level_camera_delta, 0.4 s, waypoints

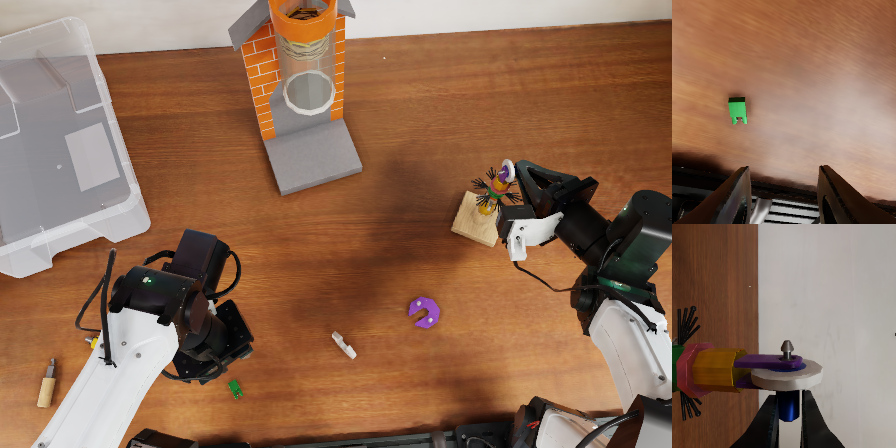R 268 703 357, -48 24 84, -3 -97 26, 10. L -141 797 112, 22 97 -12, 83 -12 54, 33. Camera 893, 0 93 37, 100 0 0

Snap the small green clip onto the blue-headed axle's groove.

R500499500500500500490 L485525474489493508499
